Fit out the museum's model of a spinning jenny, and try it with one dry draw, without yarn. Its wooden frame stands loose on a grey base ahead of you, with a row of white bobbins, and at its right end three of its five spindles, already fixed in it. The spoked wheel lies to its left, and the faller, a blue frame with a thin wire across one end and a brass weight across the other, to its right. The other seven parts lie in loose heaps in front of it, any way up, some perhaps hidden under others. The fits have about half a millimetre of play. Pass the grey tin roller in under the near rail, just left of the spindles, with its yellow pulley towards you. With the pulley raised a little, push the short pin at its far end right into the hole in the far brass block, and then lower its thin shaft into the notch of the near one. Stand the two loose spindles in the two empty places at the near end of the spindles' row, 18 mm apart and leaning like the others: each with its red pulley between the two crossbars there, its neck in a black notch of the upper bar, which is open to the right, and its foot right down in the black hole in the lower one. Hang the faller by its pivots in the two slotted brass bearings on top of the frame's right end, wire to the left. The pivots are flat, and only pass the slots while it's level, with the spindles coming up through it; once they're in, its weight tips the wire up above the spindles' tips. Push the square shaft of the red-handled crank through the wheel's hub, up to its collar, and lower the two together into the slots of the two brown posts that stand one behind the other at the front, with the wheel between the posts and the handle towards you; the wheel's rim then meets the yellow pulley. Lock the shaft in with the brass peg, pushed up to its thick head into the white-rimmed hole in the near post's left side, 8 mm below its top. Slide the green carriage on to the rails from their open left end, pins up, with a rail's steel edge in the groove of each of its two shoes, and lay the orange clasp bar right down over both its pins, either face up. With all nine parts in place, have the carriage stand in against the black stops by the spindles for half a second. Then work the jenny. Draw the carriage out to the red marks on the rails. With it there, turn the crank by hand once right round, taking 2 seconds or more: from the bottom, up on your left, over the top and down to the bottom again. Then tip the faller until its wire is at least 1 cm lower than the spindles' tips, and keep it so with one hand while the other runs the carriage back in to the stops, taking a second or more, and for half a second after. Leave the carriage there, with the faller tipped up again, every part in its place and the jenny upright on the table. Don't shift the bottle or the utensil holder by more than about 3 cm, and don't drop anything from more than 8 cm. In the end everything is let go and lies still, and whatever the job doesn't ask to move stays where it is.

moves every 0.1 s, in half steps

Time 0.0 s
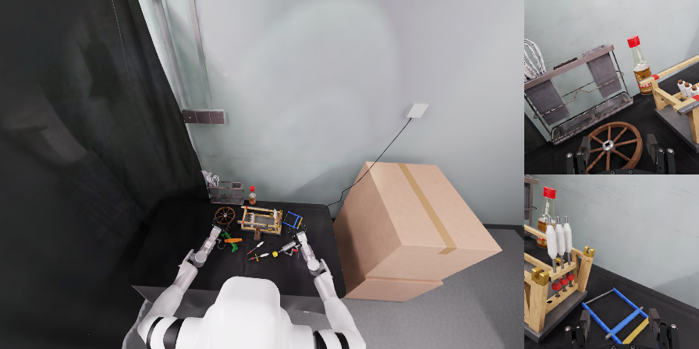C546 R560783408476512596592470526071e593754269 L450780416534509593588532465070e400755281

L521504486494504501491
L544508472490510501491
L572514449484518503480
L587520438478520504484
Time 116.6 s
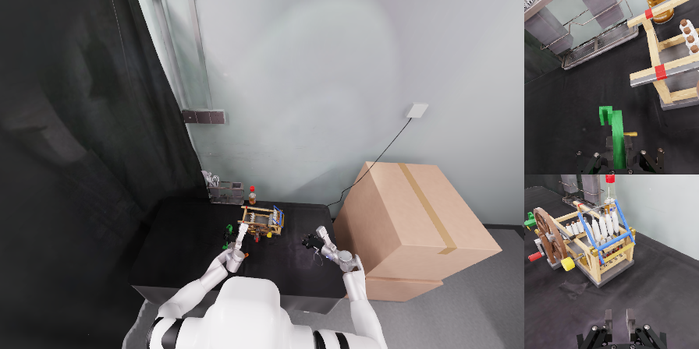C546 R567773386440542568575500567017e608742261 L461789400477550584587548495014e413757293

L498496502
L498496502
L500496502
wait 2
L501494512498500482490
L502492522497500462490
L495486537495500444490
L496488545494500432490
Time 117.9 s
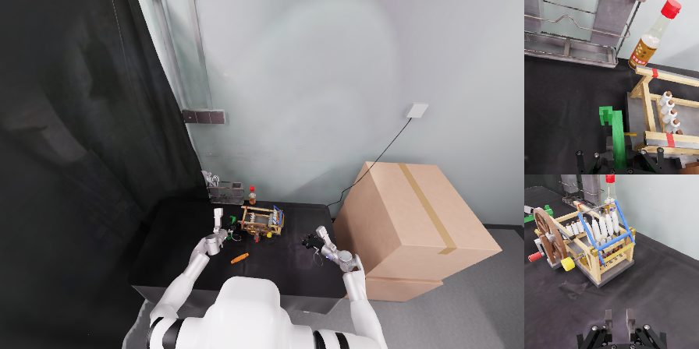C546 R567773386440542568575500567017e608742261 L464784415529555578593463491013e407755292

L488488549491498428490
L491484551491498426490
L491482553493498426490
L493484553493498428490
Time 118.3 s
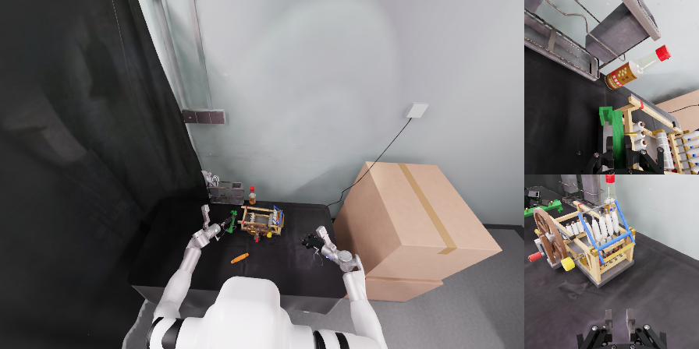C546 R567773386440542568575500567017e608742261 L464780424555535575560420494013e411755297

L495488551491500428490
L497486553491500426490
L499486550492498430490
L506486548492500434490
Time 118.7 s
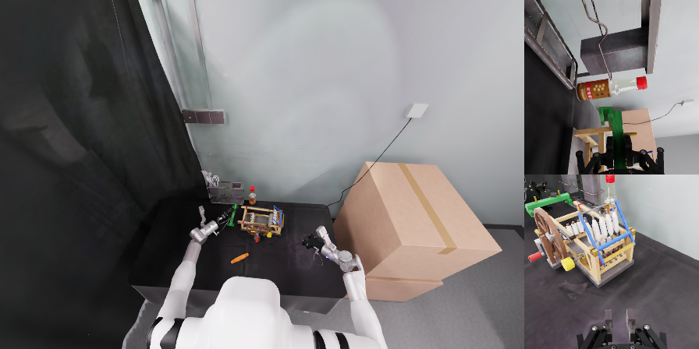C546 R567773386440542568575500567017e608742261 L464777433567506574511401498013e418751307

L517492529495500462490
L521498512497498490490
L514500501
hold
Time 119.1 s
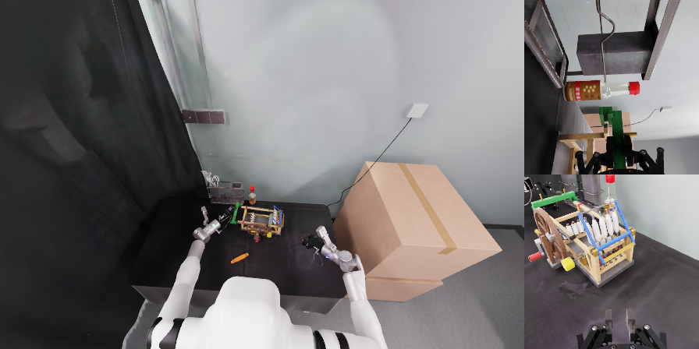C546 R567773386440542568575500567017e608742261 L467776436568500574501400500013e423749313

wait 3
L500502498
hold
L504502498
L506500499
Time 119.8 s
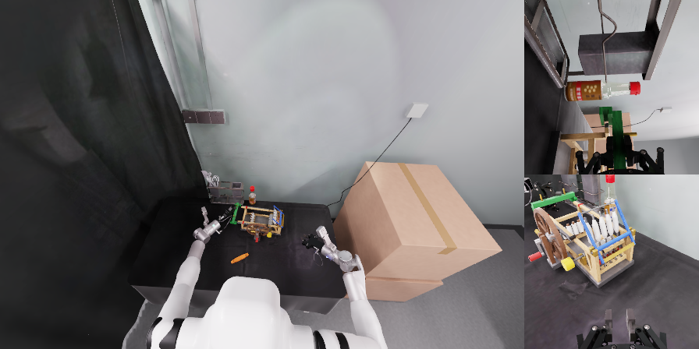C546 R567773386440542568575500567017e608742261 L467776436567500574501400500013e423749312

L508498499
L508496499
L506498499
L504502502
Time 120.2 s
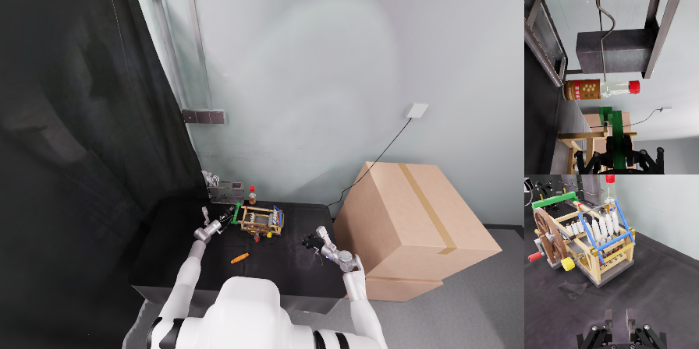C546 R567773386440542568575500567017e608742261 L468776436567500574501400500013e423749312

L504504500
L504502498
L506500495
L505500493
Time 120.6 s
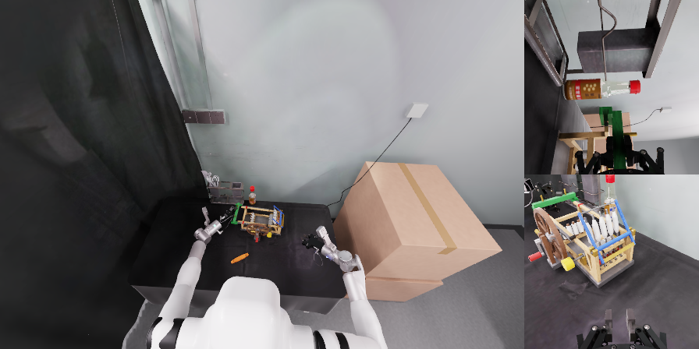C546 R567773386440542568575500567017e608742261 L469776435567500574501400500013e424749312

L508500495
L512500497
L518500496
L522500496
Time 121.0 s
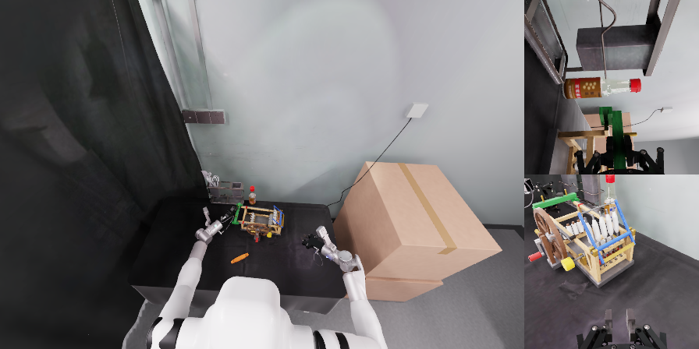C546 R567773386440542568575500567017e608742261 L471776435567500574501400500013e424750311

L516500497
L514500497
L516500497
L516500497
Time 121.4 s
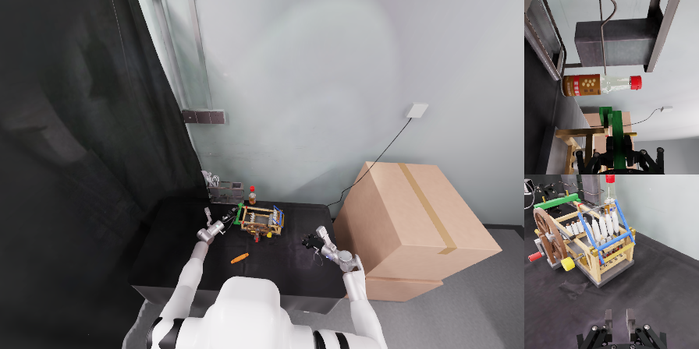C546 R567773386440542568575500567017e608742261 L473776435567500574501400500014e425751311

L516500497
L516500497
L514500497
L516500497
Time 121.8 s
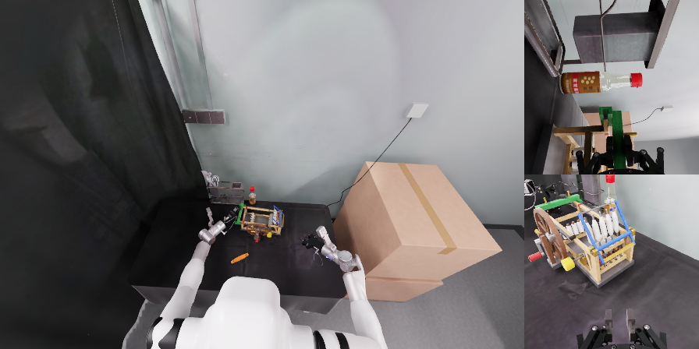C546 R567773386440542568575500567017e608742261 L475776435567500574501400500014e426751310

L518500496
L516500497
L514500497
L518500496
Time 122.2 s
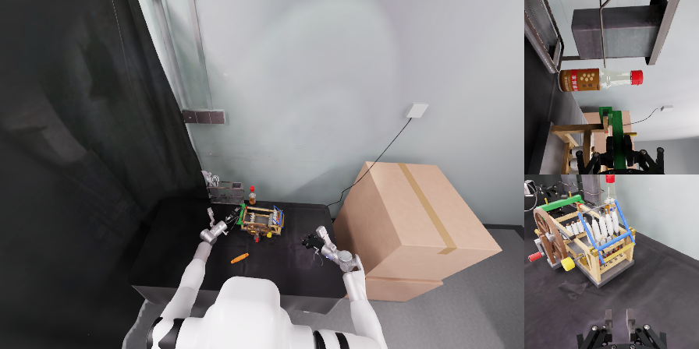C546 R567773386440542568575500567017e608742261 L477776434567500574501400500014e427752310

L516500497
L514500497
L512500497
L510500497
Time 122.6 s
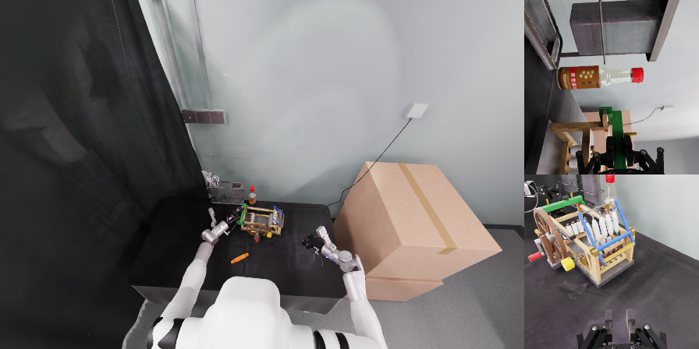C546 R567773386440542568575500567017e608742261 L479776434567500574501400500014e428752310

L508500497
L506500497
L506500497
L504500500
L504500500
L504500498
hold
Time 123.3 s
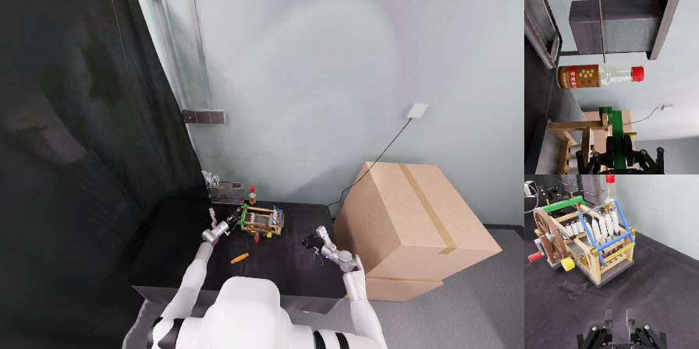C546 R567773386440542568575500567017e608742261 L480776434567500574501400500014e428752310

hold
hold
L502500500500502498514
L502500500500502498513
L493500491500500500510
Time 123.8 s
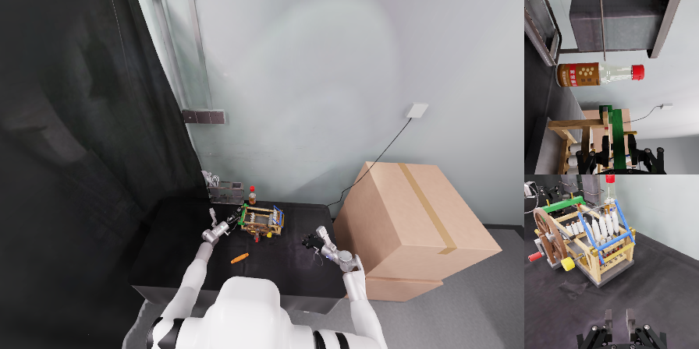C546 R567773386440542568575500567017e608742261 L480776433568500573500400500024e428752309

L480498484
L456496460500502504500
L442490441503504508500
L437500427515516527500
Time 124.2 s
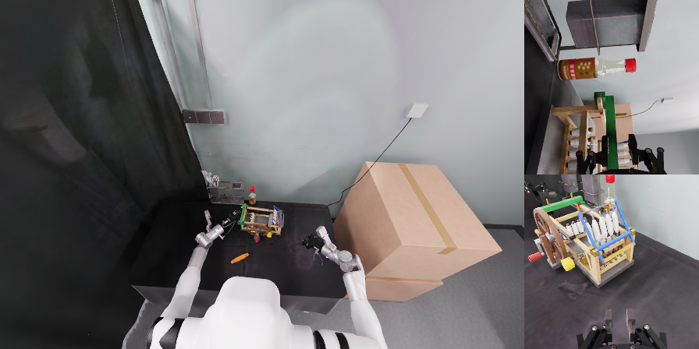C546 R567773386440542568575500567017e608742261 L473774424571502571506400496025e420756300

L445516421522528544500
L451526424525532552500
L463528423527532552500
L477528422527534552506
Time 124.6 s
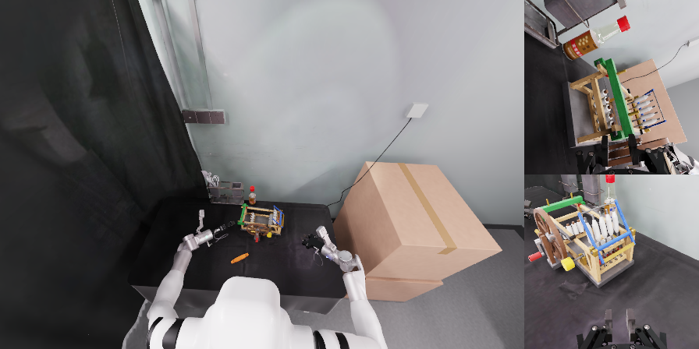C546 R567773386440542568575500567017e608742261 L466779408582517555537411472026e403752295

L487526421525534552506
L495524420527534552507
L501524420527534552500
L507524419525534552500
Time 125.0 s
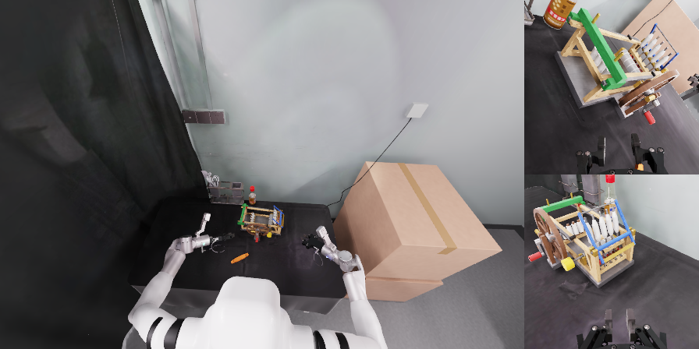C546 R567773386440542568575500567017e608742261 L466784391582540540557438445033e390744290

L511522419527534552500
L513522419527534552500
L514522416527536552500
L515520418527536550500
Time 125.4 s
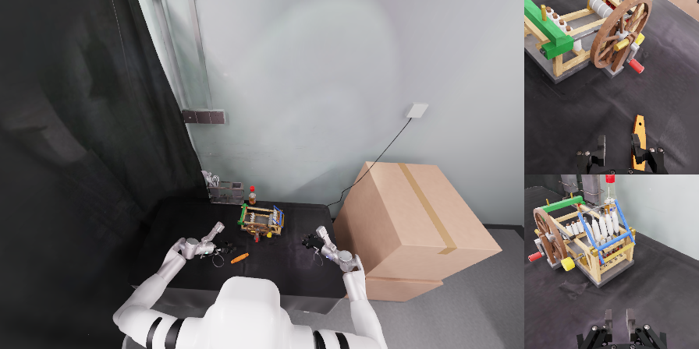C546 R567773386440542568575500567017e608742261 L468789375571563531557475422033e382737287

L517520418525534550500
L514514436520526540500
L512508453515520529500
L502504480507510515500
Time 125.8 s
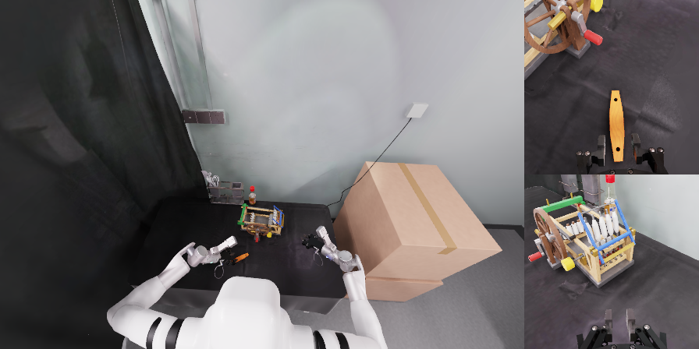C546 R567773386440542568575500567017e608742261 L471792363558576529545499411033e378733287

L499502494
L494502505
L494502505
L494502505
L494502505
L494500503
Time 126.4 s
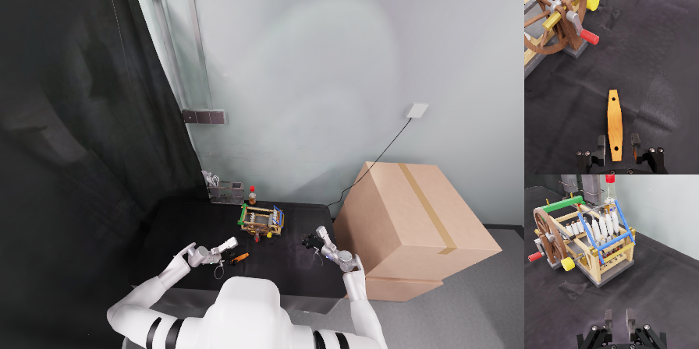C546 R567773386440542568575500567017e608742261 L471792363557577529545500411033e378733287

hold
hold
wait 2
L509512505
L515522509
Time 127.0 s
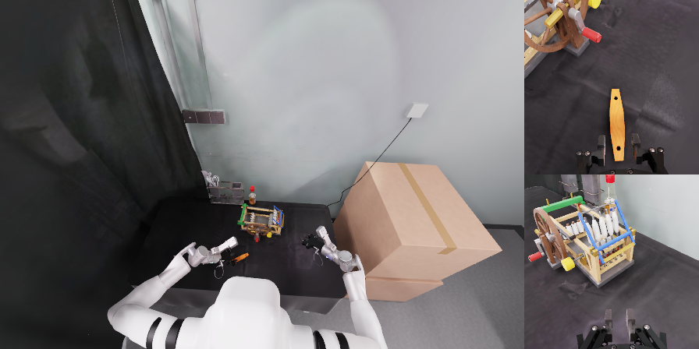C546 R567773386440542568575500567017e608742261 L471793363557577529545500411033e379733288

L527532510
L529536513
L529534511
L525528510
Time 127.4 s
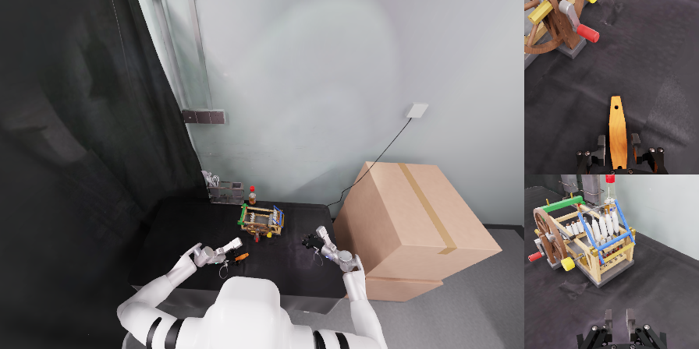C546 R567773386440542568575500567017e608742261 L476800366557577529545500411033e384738290

L519520508
L515514507
L508506503
L504502500
